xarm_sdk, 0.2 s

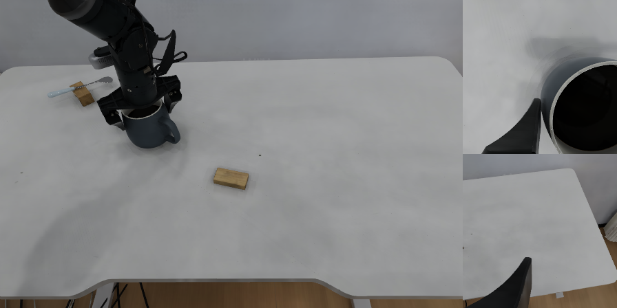R 97 -330 368, 76 -10 -65, -16 -99 -3, 100. L 447 177 65, 28 18 -94, 48 -88 -2, 90. Camera 6 -1 469, 63 1 -77, -2 -100 -3
right.set_servo_cartesian([97.2, -329.8, 368.4, -177.5, -49.6, -11.1])
right.set_gripper_position(850)
left.set_servo_cartesian([447.3, 176.7, 65.4, -178.8, -19.5, 28.3])
left.set_gripper_position(768)

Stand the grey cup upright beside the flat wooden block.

left.set_servo_cartesian([446.5, 176.3, 72.5, -178.7, -19.4, 28.4])
left.set_gripper_position(417)
